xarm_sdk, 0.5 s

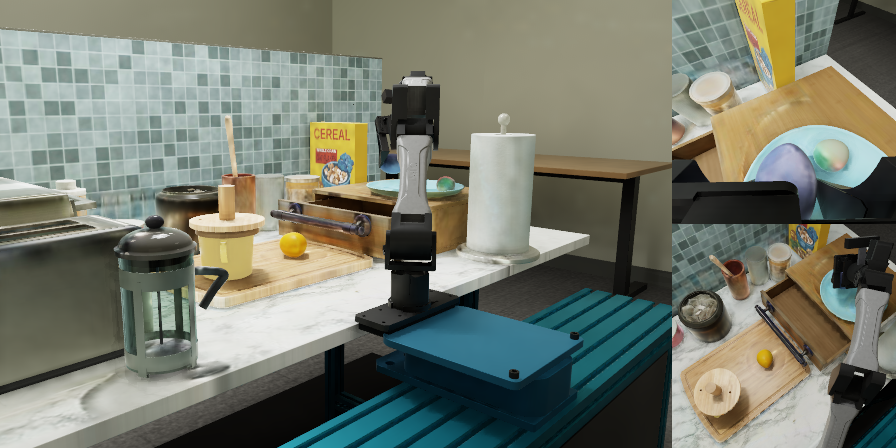R 407 -457 195, 73 -32 -60, -46 -89 -8, 65. Camera -583 774 347, 68 -70 -19, -72 -70 0
arm.set_servo_cartesian([407.1, -457.0, 194.5, -172.7, -52.5, -33.0])
arm.set_gripper_position(746)

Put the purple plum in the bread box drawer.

arm.set_servo_cartesian([401.3, -399.3, 182.4, -169.6, -47.6, -49.5])
arm.set_gripper_position(678)
